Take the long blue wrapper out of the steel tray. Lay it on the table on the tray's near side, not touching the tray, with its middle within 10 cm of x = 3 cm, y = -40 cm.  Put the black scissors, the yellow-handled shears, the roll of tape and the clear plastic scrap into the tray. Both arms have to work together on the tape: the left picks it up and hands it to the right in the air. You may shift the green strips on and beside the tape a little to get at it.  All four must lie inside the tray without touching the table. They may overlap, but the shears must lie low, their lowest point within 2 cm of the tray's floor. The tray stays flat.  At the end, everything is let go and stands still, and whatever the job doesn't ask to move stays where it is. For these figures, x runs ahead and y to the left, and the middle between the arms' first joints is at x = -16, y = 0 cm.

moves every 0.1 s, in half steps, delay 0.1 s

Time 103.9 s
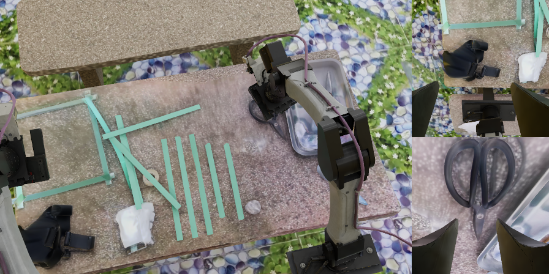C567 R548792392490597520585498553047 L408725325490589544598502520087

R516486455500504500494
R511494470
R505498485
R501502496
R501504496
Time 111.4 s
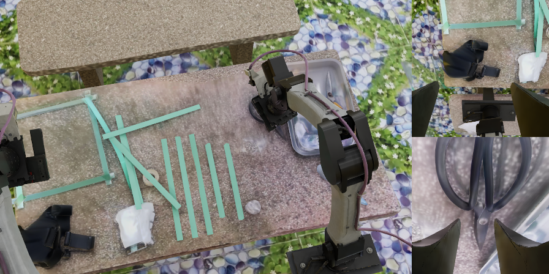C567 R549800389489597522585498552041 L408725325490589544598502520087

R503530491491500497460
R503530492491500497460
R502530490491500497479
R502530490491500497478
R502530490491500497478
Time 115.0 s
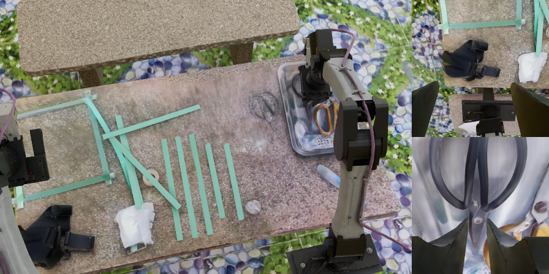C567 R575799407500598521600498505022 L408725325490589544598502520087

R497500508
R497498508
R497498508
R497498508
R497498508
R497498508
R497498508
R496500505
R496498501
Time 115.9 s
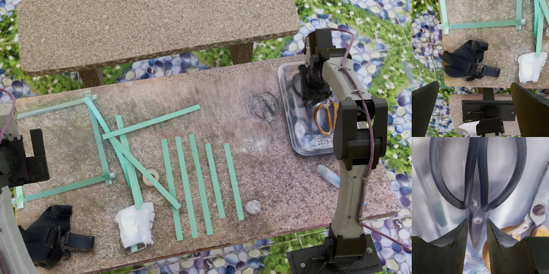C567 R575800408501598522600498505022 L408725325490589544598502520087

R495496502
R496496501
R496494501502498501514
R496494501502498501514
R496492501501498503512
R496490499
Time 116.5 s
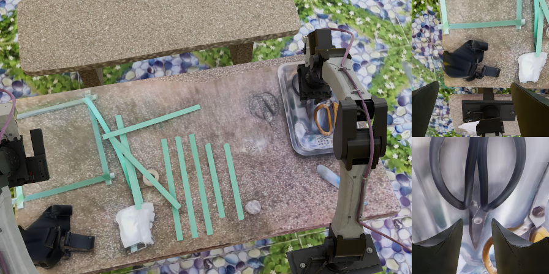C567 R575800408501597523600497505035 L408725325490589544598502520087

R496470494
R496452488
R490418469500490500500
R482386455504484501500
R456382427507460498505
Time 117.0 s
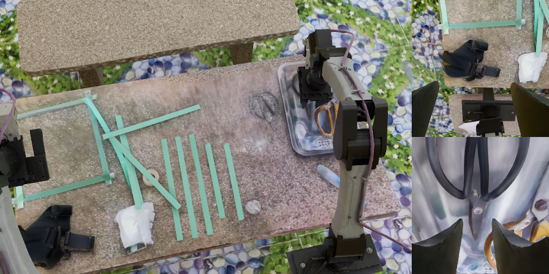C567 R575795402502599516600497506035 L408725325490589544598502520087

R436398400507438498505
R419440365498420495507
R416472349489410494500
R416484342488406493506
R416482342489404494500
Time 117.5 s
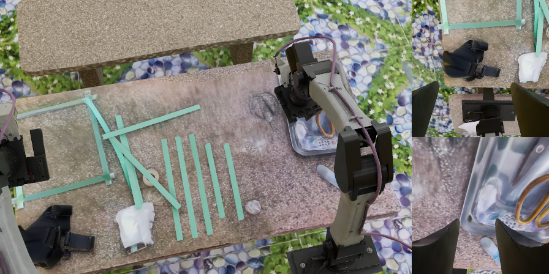C567 R559784379499599515586494550045 L408725325490589544598502520087

R416478344491402495506
R416480344491404497500
R420484346489406496507
R426486346487410495505
R430492352487414495506
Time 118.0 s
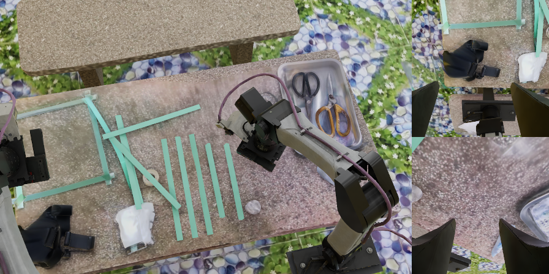C567 R540781349497600507538494592055 L408725325490589544598502520087

R434498357487418495500
R458522393489438496500
R480544425491456497500
R505552462493476495500
R515548482495488496500
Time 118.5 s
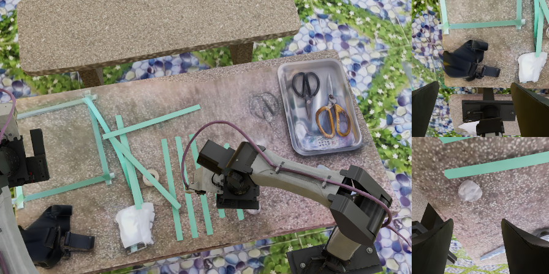C567 R529785331498600504501496600059 L408725325490589544598502520087

R517532487495492496500
R517516487495494496500
R515508488495494496500
R513508488495494496500
R513508488495494496500
R513506488494494498500
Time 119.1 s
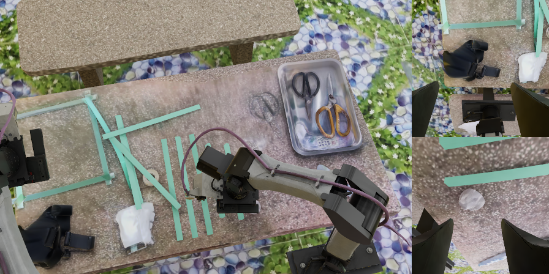C567 R529789331499600503499497600059 L408725325490589544598502520087

R513506488496494499500
R513506488496494499500
R513504488494494498500
R513504488494494498500
R513504488496494499500
R513504488496496499500
R513504488496496499500
R512516485494496498500
R511530481494496498500
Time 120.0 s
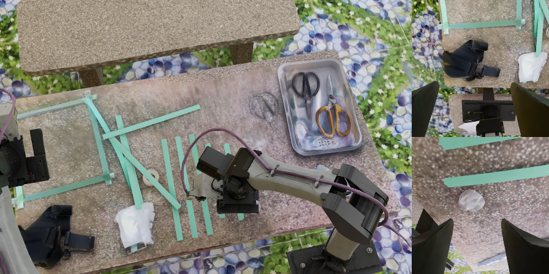C567 R529790331499600503498497600059 L408725325490589544598502520087

R514550478495494496500
R518564474493494495500
R519554477494496494500
R520536480494498494500
R517518483495498496500
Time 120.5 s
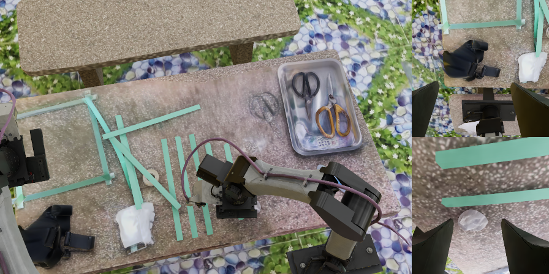C567 R529799330499600503497497600059 L408725325490589544598502520087

R514510484
R516506486
R514506486
R514506486
R514506486
R516506486
R516506486
R511504487
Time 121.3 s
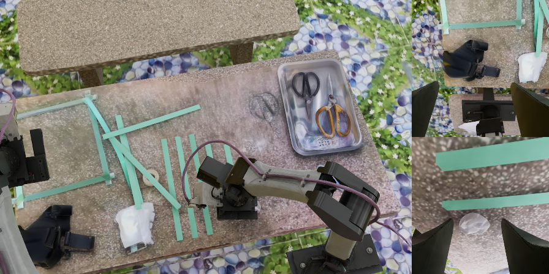C567 R529800329499600503496497600059 L408725325490589544598502520087

R509502488
R508502490
R508502490
R508502490
R508502490
R510502491
R508502490
R505500493
R505500493
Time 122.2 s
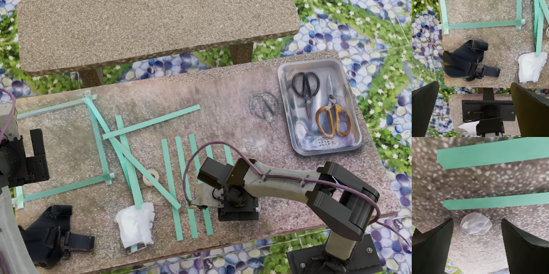C567 R530801329500600503496498600059 L408725325490589544598502520087

R505500493
R505500493
R505500493
R504500495
R504500495
R503500497
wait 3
R503502499498500499495
R501502498497500501495
hold
R500504500
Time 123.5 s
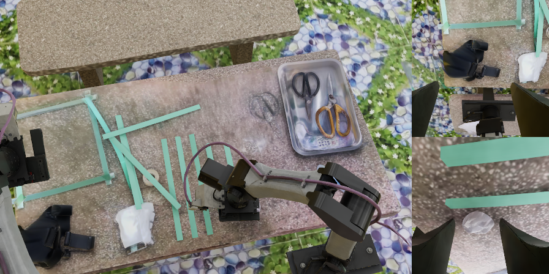C567 R531801328500600502496498600054 L408725325490589544598502520087

R500504500498500499495
R500504500498500499495
R500504500498500499494
R498504499499500502494
R500504500499500502494
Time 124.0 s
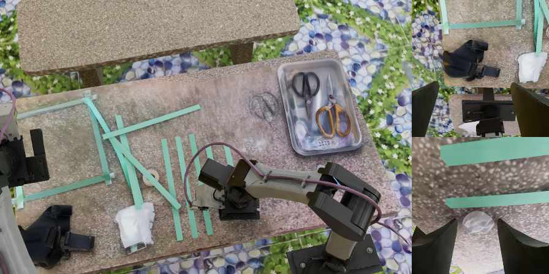C567 R531801328501600502496498600046 L408725325490589544598502520087

R500504500498500499494
R498504499498500499494
R497504501498500499494
R497504501498500499494
R497504501498500499494
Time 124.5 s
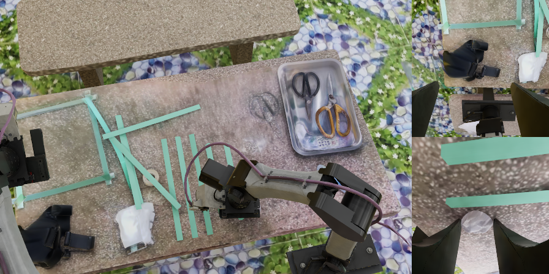C567 R531801328500600502496498600039 L408725325490589544598502520087

R497504501498500499495
R497504501498500499495
R497486501498500499507
R497468501
R495426507499504502500
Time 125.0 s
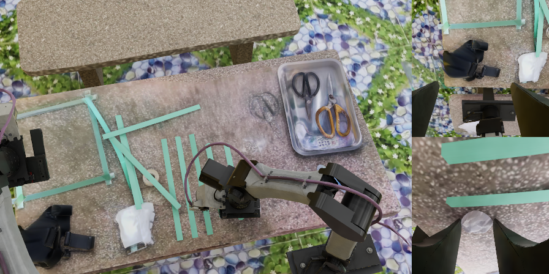C567 R533800327504600500496500600038 L408725325490589544598502520087

R484388520503508510500
R489384549509530516500
R505400574513552517500
R535436591510576512500
R550456597510588508500
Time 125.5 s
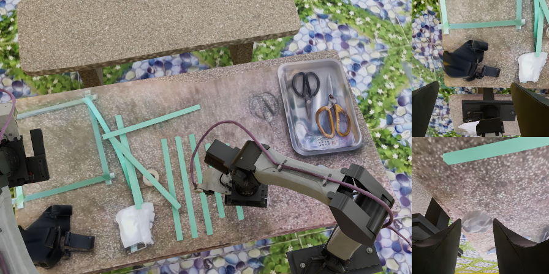C567 R538785333504600498517501599038 L408725325490589544598502520087

R558464599510596508500
R557464601511598506500
R561470603509598503500
R563478601508598503500
R567488598506598500500
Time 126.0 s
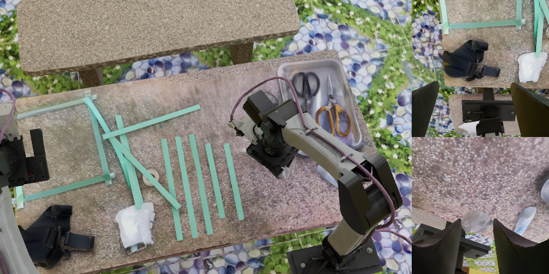C567 R550781350502600499568499573038 L408725325490589544598502520087

R569490597506600500500
R570494595504600499500
R574496597505602498500
R574498597505600498500
R575500597507602498500
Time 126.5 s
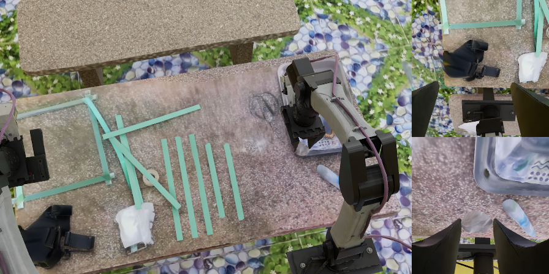C567 R566783369502600497599499510038 L408725325490589544598502520087

R565520585507588498500
R555540573506576496500
R530556551505550498500
R515558540505532498500
R509538522505518498500
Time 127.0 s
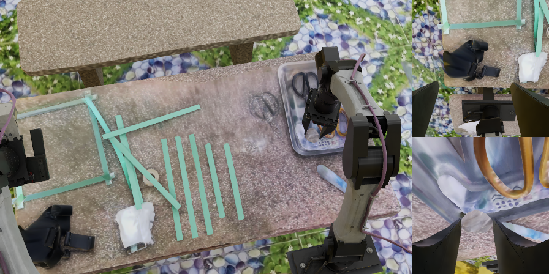C567 R574792380501600497595498470038 L408725325490589544598502520087

R509526505501512496500
R511512504501508496500
R510504508501506496500
R512502509
R512502509
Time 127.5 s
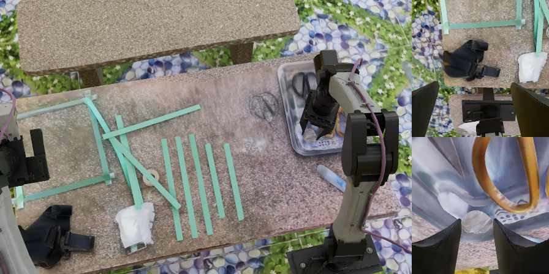C567 R574796381501600498594498465038 L408725325490589544598502520087

R512502509
R512502509
R512502509
R512500509
R512498509
R509498510
R507498509
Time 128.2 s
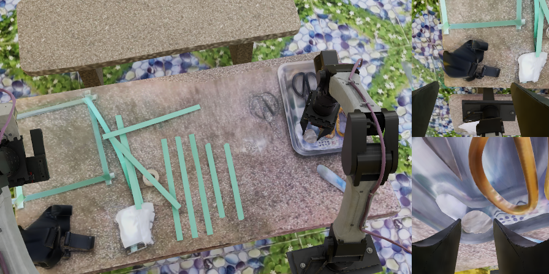C567 R574796380501600497593498464038 L408725325490589544598502520087

R507498509
R507496509
R507496509
R507496509
R507496509
R507496509
R505496508
R504496508
R502496507
R499496508
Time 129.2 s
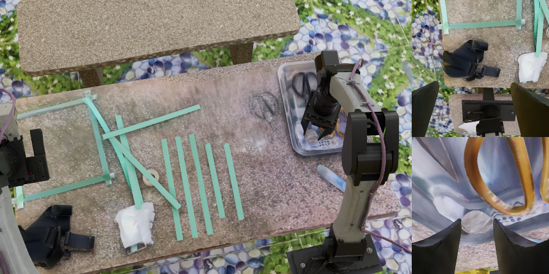C567 R575796381502600498593497464038 L408725325490589544598502520087

R500496506
R500496506
R500496506
R500496506
R500496506
R500496506
R500496506
R501496504
R501498504
R501498504
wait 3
R500498500500500500514 L515512505497506501500
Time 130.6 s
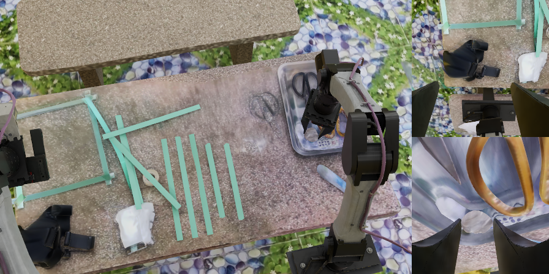C567 R575796382502600498593497464038 L408725325490589544598502520087

R500498500500500500514 L528526510495514502500
R500496500500500500509 L567560522489532502495
R501494498 L596582528483546505495
R499478497 L618600532479556505493
R499462496 L622606533478560509500
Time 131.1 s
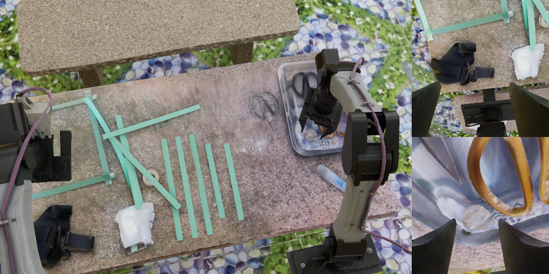C567 R575796382502600499593497464052 L420736330498592539600502500082

R485430495500500511500 L619612535478560509494
R469406493503502520500 L617618536473560509500
R434394495510506544505 L613620534473560511493
R404388495515508565505 L615618535475562510495
R384382486513508581507 L612618536475562510494
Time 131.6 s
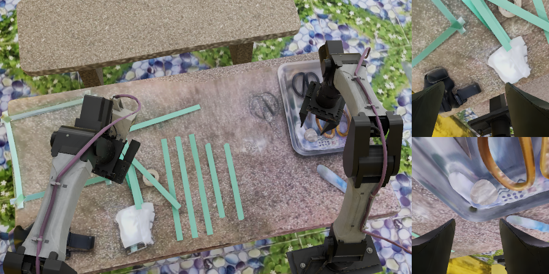C567 R570783381489599499592509462056 L448760339508597522589503454072

R374378478508508590505 L612620536476562508500
R374366472506506596507 L586616538483550507500
R377354464505504598500 L565606538491538501500
R390344456503500597506 L535576527496522499500
R400340447499498597500 L517556517497514497500
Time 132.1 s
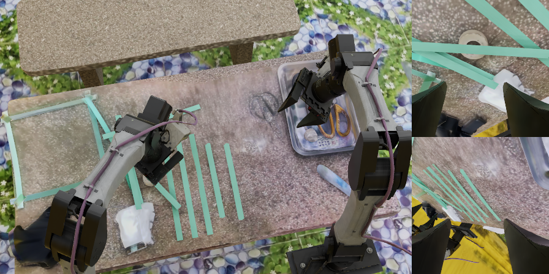C567 R550762380442581506573555460066 L463784347506599508572501430069

R423372449495496583500 L511532504497508497500
R440402453495496568500 L508522495494506498500
R462444463496496547500 L507518492492506497500
R477470470497496531500 L507518492492504497500
R485480476499498521500 L507516492494504498500
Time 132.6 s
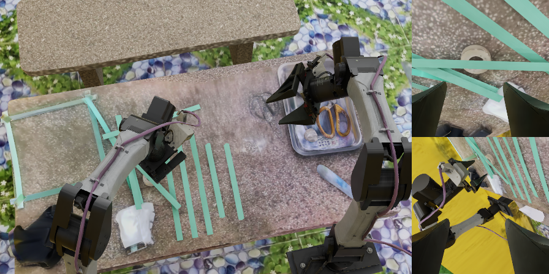C567 R541749375418557504550576458068 L464786348506599509570502429069

R489480477501498515500 L507514492494504498500
R491478478500498513500 L507514492494504498500
R493476478500498511500 L507514492494504498500
R493478478502498511500 L507514492494504498500
R493478478502498511500 L507514492494504498500
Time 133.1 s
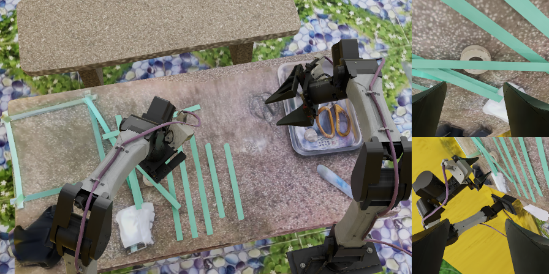C567 R541749375417555504549577458068 L464786348506599509570502429069

R493478478500498511500 L507514492494504498500
R492478480500498511500 L506510494
R492478480501498509500 L504506495
R494478481501498509500 L503504497
R494478481503498510500 L501504496
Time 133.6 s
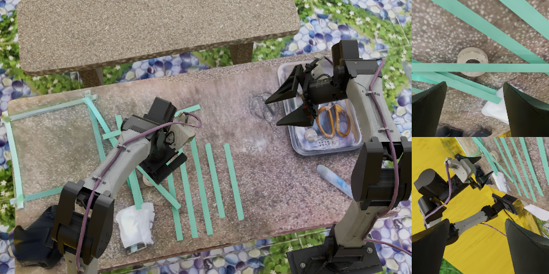C567 R541749375416555504548577458068 L464788348507600506569500428069

R494478481503498510500 L501502496
R494478481501498509500 L501502496
R494478481501498509500 L503502499
R492478480503498510500 L501502496
R492478480503498510500 L503502499
R495478479501498509500
R493478478501498509500
R493478478501498509500
R493478478501498509500 L505514504
R493478478503498510500 L509524512
R493478478503496510500 L510544519
R493480478501496509500 L509556522
R495480479501498509500 L501544509
R494480481501498509500 L490532492
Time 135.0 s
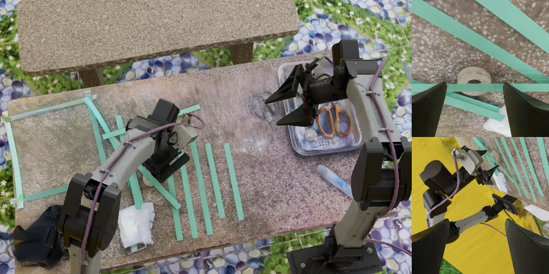C567 R541749375416555504548577458068 L466796351507600506569500427069

R493480478501498509500 L484514486
R493480478501498509500 L484504490
R493480478501498509500 L489494496
R493480478501496509500 L491494495
R493480478501496509500 L491496495
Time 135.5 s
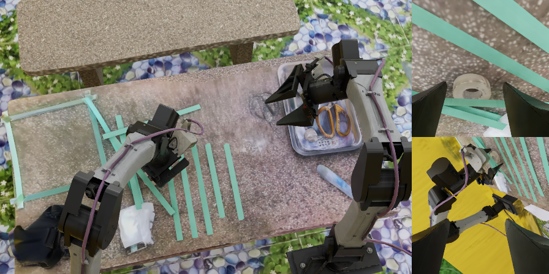C567 R541748375416554504548577458068 L465799349507600505568499426068

R493482483501498509500 L491494497
R495484483502498507500 L491494497
R495486483502498507500 L492494497
R495486485502498507500 L493494495
R495488485500498506500 L491494497
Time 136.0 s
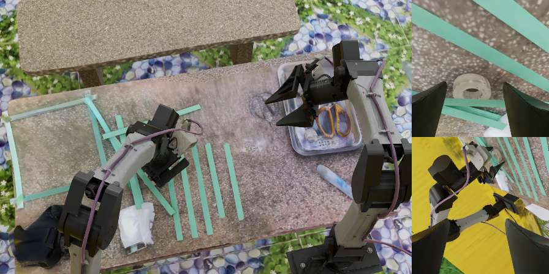C567 R541748374416554504547577458068 L465799349507600506568499426068

R497488486500498506500 L492494497
R497488486502498507500 L492494497
R497488486502498507500 L492494497
R497488486500498506500 L491494497
R496488488502498507500 L492494497
R496488488502498507500 L492496497
R496488488502498507500 L492496497
R496488488502498505500 L492494497
R496488488501498504500 L492494497
R496488488502498505500 L492488497
R496488488502498505500 L492482497
R496488488502498505500 L492480497
R496488488502498505500 L492476499
R496488488502498505500 L490478503
R496490488 L491482507505498498500
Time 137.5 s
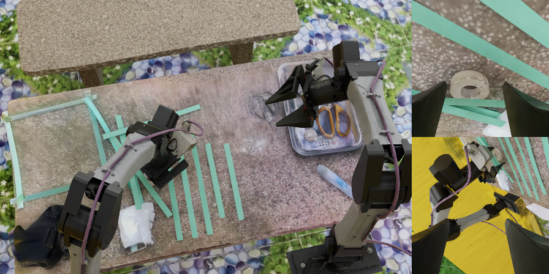C567 R540747374415553504546578458068 L464799348506600504567498426068

R496494492 L493488508505498498500
R498498495 L493494508505498498500
L494494506505498498500
L494494506
L494494506
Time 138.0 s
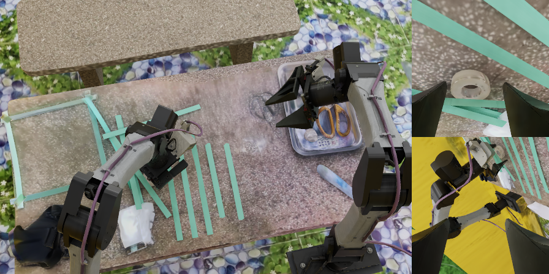C567 R540746373415552504546579458068 L464799348507600504568498426068

L494494506
L494494506
L494494506
L494494504
L497494503
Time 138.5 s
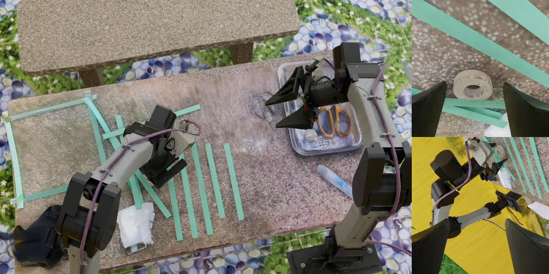C567 R540746373414551504545579458068 L463799348508600505568499427068

L499494502
L499494502
L499494502
L499494502
L499494502
L499496502
L500496500
L502496501
L502496501
L502496501502500501460
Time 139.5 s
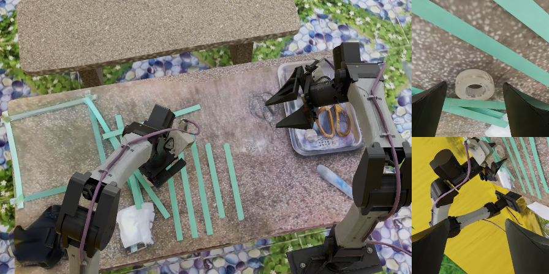C567 R540746373414551504545579459068 L463799348508600505568499427068

L502496501502500501460
L502496501502500501460
L502498501501500498460
L502498501501500498460
L502498501501500498460
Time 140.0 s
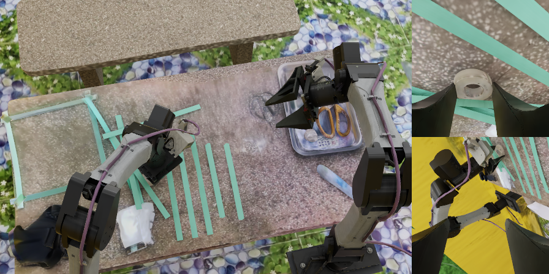C567 R540746373414551504545579459068 L463799348507600505568499427041

L502488501
L502478501
L505442504
L508408507505498498490
R494502504 L537394545521488478490
R487506506499502502500 L561398573535478462490
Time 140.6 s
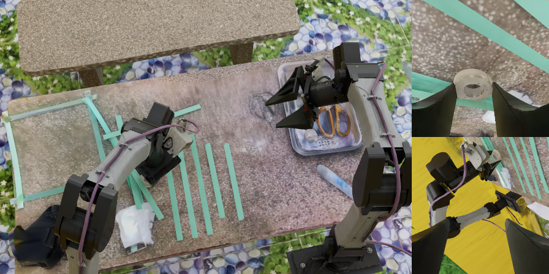C567 R540746373414551505545579459068 L463790348508600505568498427041

R471514511500504506500 L591424595541466434490
R454518511495508509500 L611444604543460416490
R443514505489508513500 L613438581533464401490
R441508500484510515500 L608432549520474399490
R440504495481510519500 L598408523516490397490
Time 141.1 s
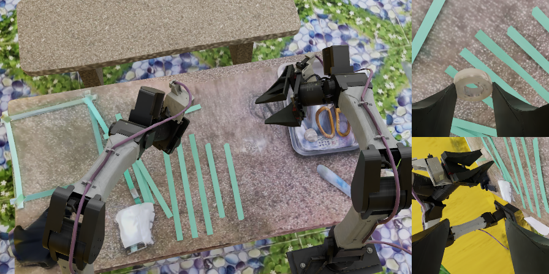C567 R532751377412546511540586468068 L482779372551572548578486439041

R438500488478508520500 L587388506513502398490
R439496480475506521500 L570374470511518404490
R441492475475504523500 L558370446508530412490
R445488465473502522500 L541380415506542425490
R448486460471502521500 L531390396506550436490
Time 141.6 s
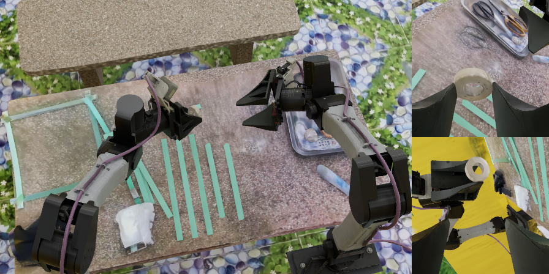C567 R521750375407533513528591470068 L494757375581519555558463427041

R455482454471498521500 L519426394502548454490
R458482451471498521500 L511456400495544466490
R469486461473498516500 L507496432488530481490
R479492471471498511500 L505518462484520492490
R488496487477500505500 L504520482484510496490
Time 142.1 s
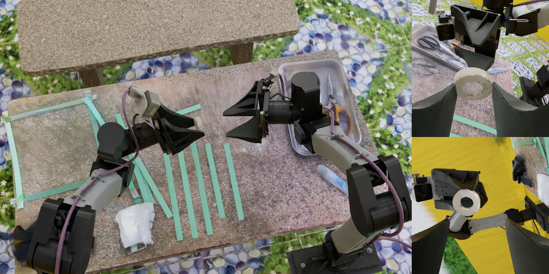C567 R512747366402519508515593465068 L496744359594489533526460412041

R493498495482502502500 L504516495488506498490
R496500499489502500500 L504514501490502498490
R496500501492502499500 L503512503492502499490
R496500501494502500500 L502512505492500499490
R496500501494502500500 L502512505492500499490
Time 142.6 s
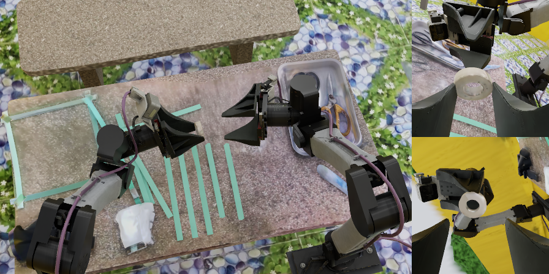C567 R512746365402518507514591461068 L496744358595490531524458412041

R496502501494502500500 L502512505492500499490
R496502501 L502512505492500499490
R496502501 L502512505492500499490
R497502501 L502512505492500499490
R495502502 L502512505492500499490
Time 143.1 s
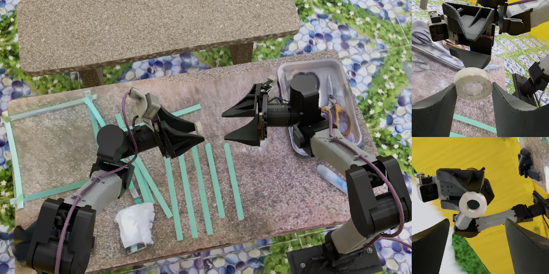C567 R512746365402518507514591460068 L496744357595490531524458412041

R497502503 L502512505494500500490
R497502503 L502512505
R497502503 L502508505
R497502503 L501506504
R497502503 L501506504
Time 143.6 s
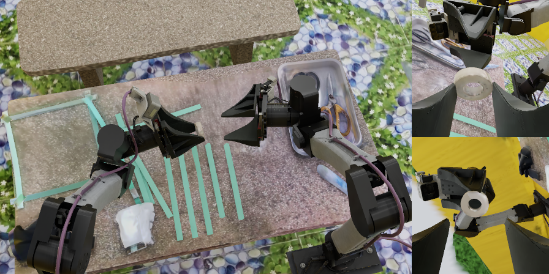C567 R512746365402518507514590459068 L497745358595490531524456413041

R499502504 L501506504
R499502504 L501506504
R501502504 L501504504
R501502504 L501504504
R501502504
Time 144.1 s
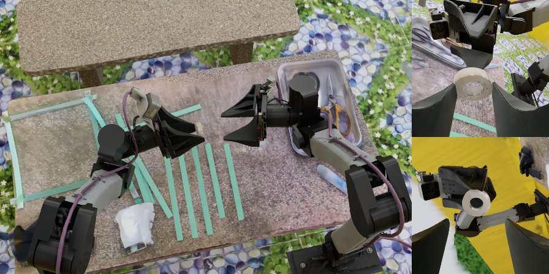C567 R511746364402518506514590458068 L497746358595490531524455414041

R499502504
R501502504
R501502504
R501502504
R499502504 L501496503
R501502504 L501496503
R501502504 L501496503
R489500500 L500498500
R480500497 L500500500
R456498486
R440498483
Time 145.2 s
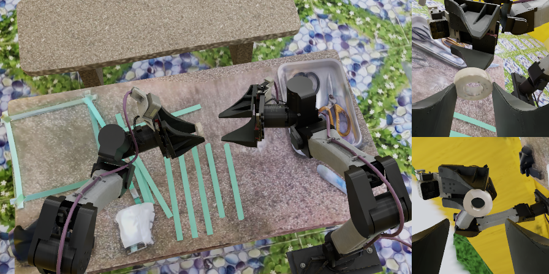C567 R508745363402517506514591460068 L497747358595491531524455414041

R440502485
R447504494495506496500
R466508505495508496500
R477508511497508497500
R486506516498508499500
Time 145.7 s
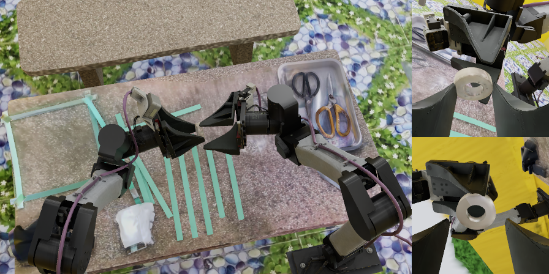C567 R499745358402518504515590459068 L497746358595491531524455414041

R490506516
R495508515
R495512513
R496512511
R496512511
